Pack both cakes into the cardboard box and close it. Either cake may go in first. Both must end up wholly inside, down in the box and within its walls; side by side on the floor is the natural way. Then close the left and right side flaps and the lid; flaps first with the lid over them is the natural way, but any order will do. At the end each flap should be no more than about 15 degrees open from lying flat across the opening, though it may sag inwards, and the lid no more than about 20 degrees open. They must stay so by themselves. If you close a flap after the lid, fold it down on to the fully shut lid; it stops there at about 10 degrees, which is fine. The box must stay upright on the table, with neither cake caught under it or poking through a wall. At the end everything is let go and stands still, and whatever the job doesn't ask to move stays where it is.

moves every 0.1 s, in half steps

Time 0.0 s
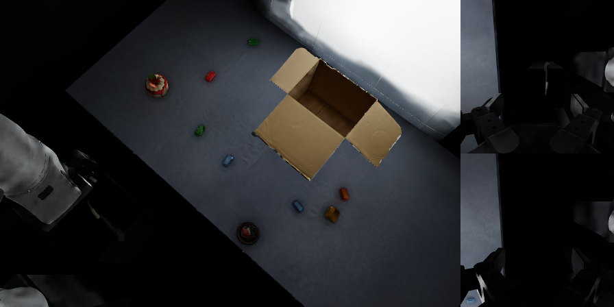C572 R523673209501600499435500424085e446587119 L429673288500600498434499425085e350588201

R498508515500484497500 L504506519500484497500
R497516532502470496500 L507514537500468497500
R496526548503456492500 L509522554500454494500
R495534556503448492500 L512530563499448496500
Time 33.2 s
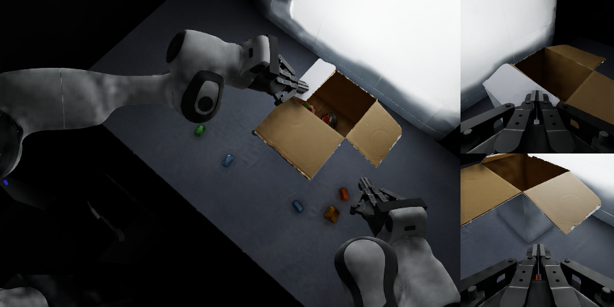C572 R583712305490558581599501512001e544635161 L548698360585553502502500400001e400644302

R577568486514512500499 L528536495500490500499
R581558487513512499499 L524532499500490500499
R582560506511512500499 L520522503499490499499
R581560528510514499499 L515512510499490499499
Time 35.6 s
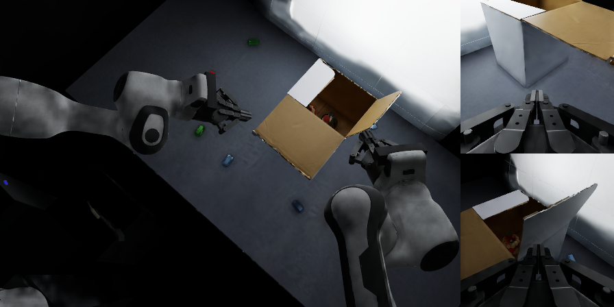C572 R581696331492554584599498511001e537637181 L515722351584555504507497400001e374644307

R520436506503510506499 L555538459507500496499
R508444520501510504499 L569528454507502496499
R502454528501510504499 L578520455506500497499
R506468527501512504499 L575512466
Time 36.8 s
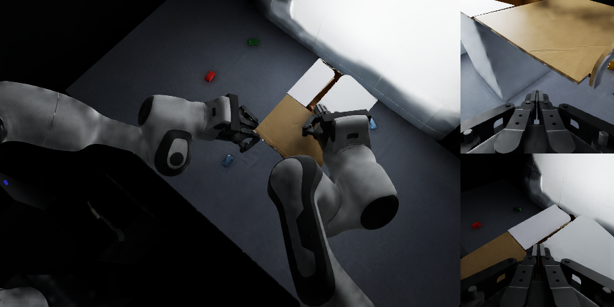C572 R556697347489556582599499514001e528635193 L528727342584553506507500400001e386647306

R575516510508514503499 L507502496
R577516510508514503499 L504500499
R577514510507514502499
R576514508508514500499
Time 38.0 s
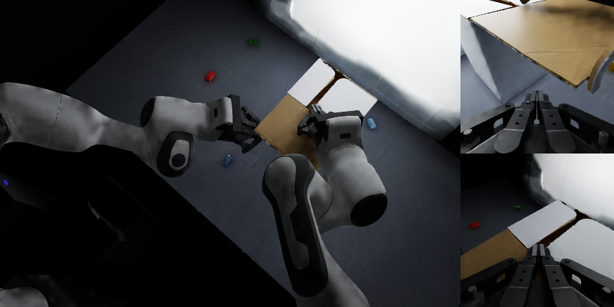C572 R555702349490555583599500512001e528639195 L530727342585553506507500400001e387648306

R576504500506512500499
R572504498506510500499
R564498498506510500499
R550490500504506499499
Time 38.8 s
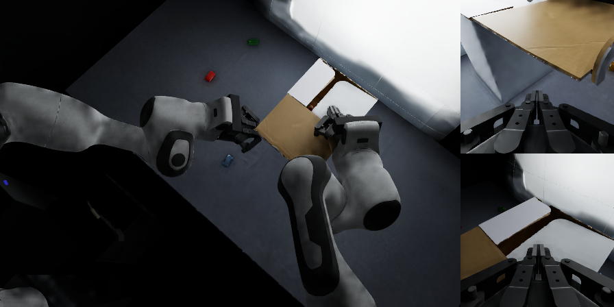C572 R565703349495553584600499506001e529644196 L529727342585553506507500400001e387648306

R487492501 L499500496
R490496498 L499500496
R492498497
R495500494
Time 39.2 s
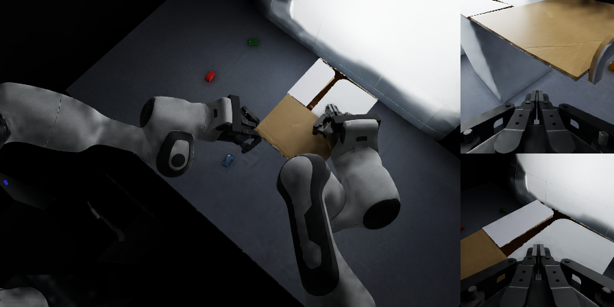C572 R564702350494553585600500507001e529643196 L529727342585553506507500400001e387648306

R496500496
R497500494
R497500494
R497500494
R497500494
R500502494
R503502494
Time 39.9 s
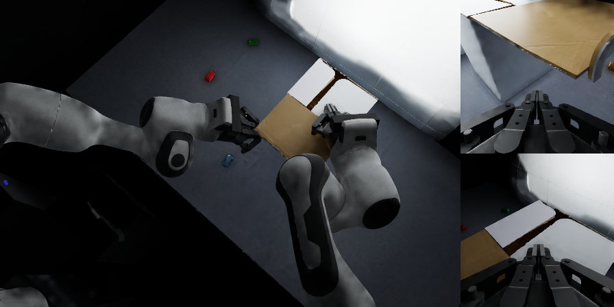C572 R563702349493553584600500508001e529643196 L529727342585553506507500400001e387648306

R503502494
R503502497
hold
hold
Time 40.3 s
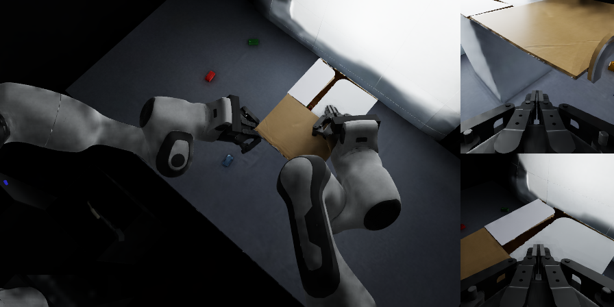C572 R564702349494554584600500508001e529642195 L529727342585553506507500400001e387648306

hold
R519484485
R538468467
R553456454
R556452442501500501540 L497470497
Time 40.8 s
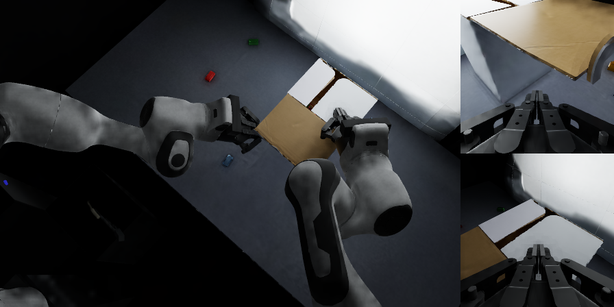C572 R570699345495554584600499506003e531640192 L529727342585553506506500400001e387647306

R550452437501498501540 L495440494
R543456432501498501540 L492414491
R523470451501496501540 L489430491
R516476447501496501540 L489428494
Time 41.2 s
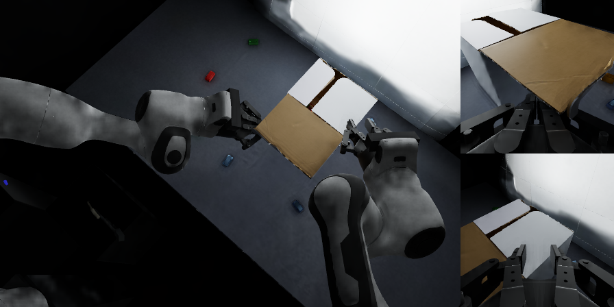C572 R578693335495554584600500505037e535635183 L529716341586551505506501400001e385641305

R515480442503496500540 L490426495
R518478431503496500540 L492416497
R524476420501496499534 L500408506
R527474415501496499524 L505404511
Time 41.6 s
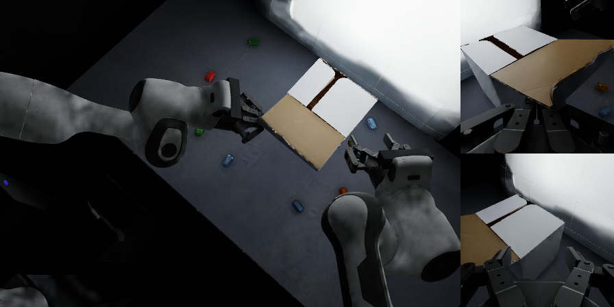C572 R582692325495554584600501506075e538632175 L529704341586551505505501400001e383633303

R526474413501496499515 L511406520
R523474413501496499506 L523414533
R523474413 L537420548
R523472416 L548424560
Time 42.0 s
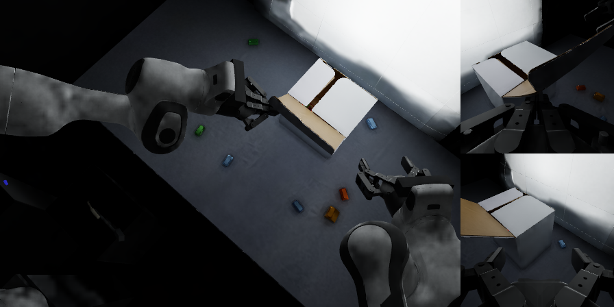C572 R587690312494555583600501506085e540629163 L531691344585553505505501400001e383626300

R515476442 L563440570
R507478469 L575454578
R499482493 L583468583
R494482508506498497500 L588494588
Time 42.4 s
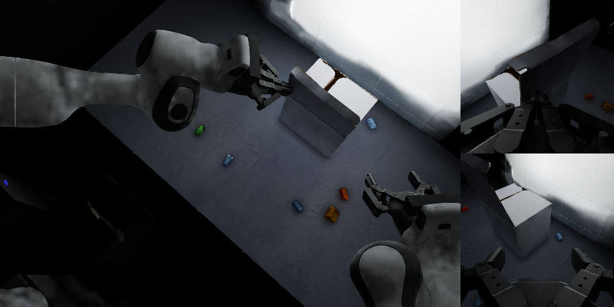C572 R588689305494555583600501506085e541627157 L538684353584555505505502400001e390626299

R497482511506498497500 L592514589496496496499
R503480509506498497500 L592530589495496494499
R507482507506500497500 L585550582496496493499
R510488505 L575560572497498491499
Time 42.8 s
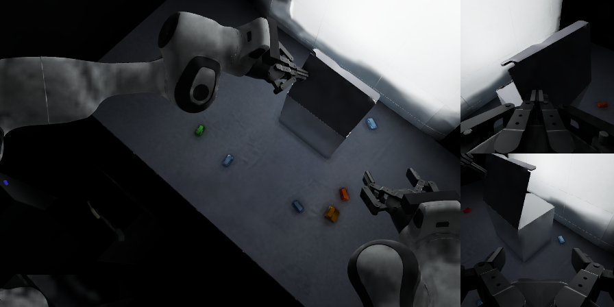C572 R587687306493555584600500508085e541626157 L546687363583556505506500400001e400634299

R510494502 L564562560500498492499
R508500503 L555558550502500493499
R507500504 L545548543502500493499
R504502507 L540538537503500494499
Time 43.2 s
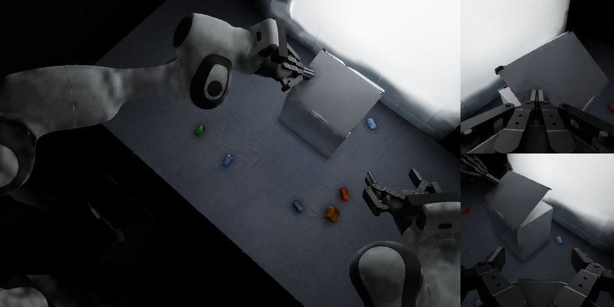C572 R588687306494554584600500507085e541626156 L551694367583555504506499400001e407643299

R501502507 L534530531503500494499
R501502507 L530526526504500496499
R503500506 L529524522504500496499
R503500506 L526526519504500496499
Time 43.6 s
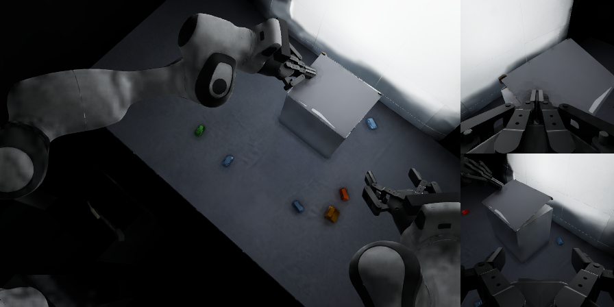C572 R588687306494553584600500507085e541627156 L553697370583555504506498400001e411648299

R501498504 L525526518504500496499
L524526516504500496499
L522520515504500496499
L521516513504500496499
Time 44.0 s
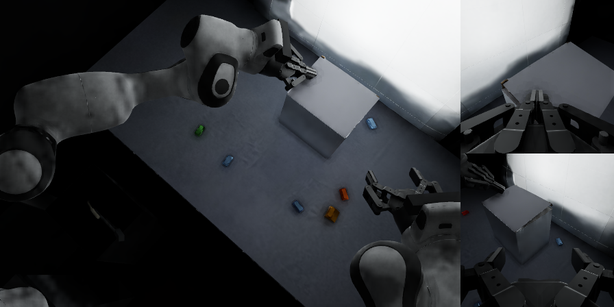C572 R588687306494553585600500507085e542628156 L554699371583555504506498400001e412650298

L518512511504500496499
L517510509504500496499
L517508509504500496499
L517508509504500496499
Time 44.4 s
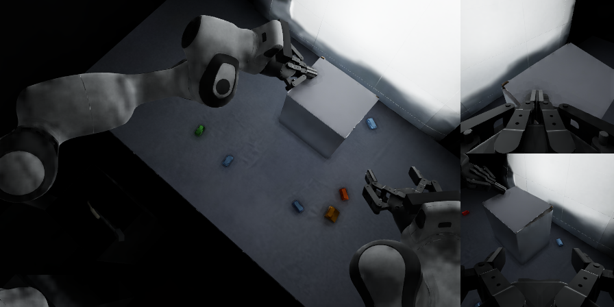C572 R588687307494553585600500507085e541628157 L555700371584555504506499400001e413651298

L515508508503500494499
L511504509
L504498510
L500494511
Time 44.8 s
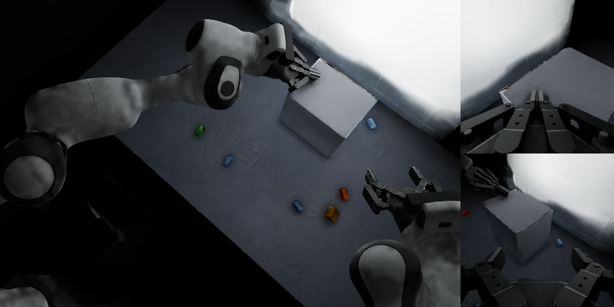C572 R588687307494553585600500507085e541628157 L557702372585553504505500400001e416654297

L497492508
L497492503
L499496499
L500498494
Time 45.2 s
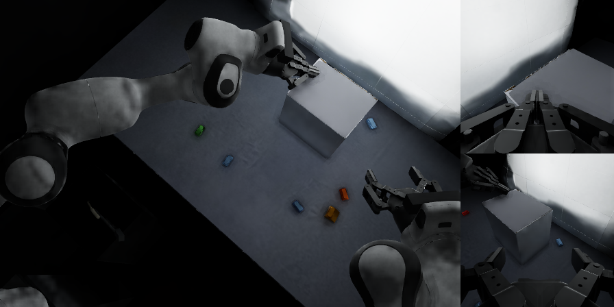C572 R588687307494553585600500507085e541628157 L556701373585553505506500400001e416654297

L500498494
L500498494
L500498494
L500498494
L499500496
L499500496
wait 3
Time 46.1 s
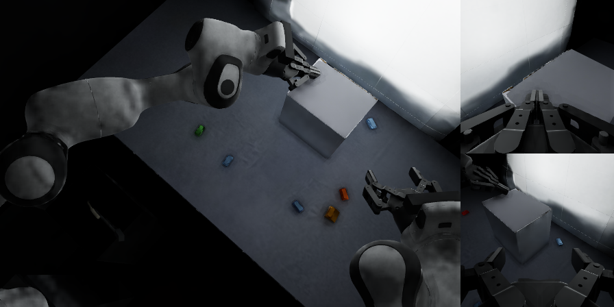C572 R588687307494553585600500507085e541628157 L557701372585553505506500400001e415653297

hold
L496498501
L496498501
L477464499
L459432494
L434422496501500501540
L415426497500500503540
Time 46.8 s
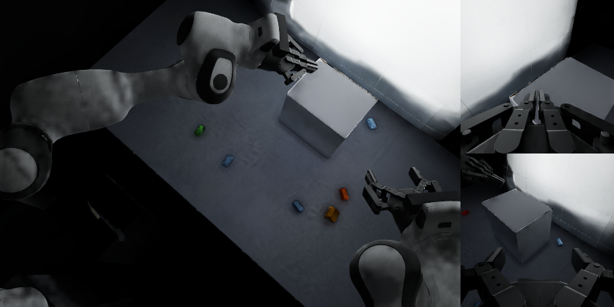C572 R588687307494553585600500507085e541628157 L552693373586551506507500400009e410648299

L414448496500500506540
L408468495498500507540
L411480493497500506540
L418484492498500504540
